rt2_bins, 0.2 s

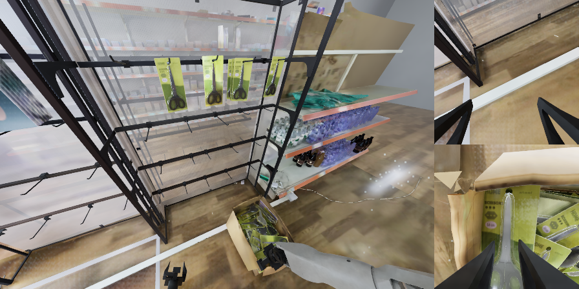R 311 -290 236, 12 4 -99, 96 23 13, 33. L 397 294 147, 93 -2 -37, -14 -95 -28, 89. Base. Head -9 35. Camera 158 51 1257, 80 -13 -58, -17 -99 -1

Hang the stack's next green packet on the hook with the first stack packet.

0 128 128 124 129 128 128 159 128 128 128 128 128 128 2 128 128 128 128 128
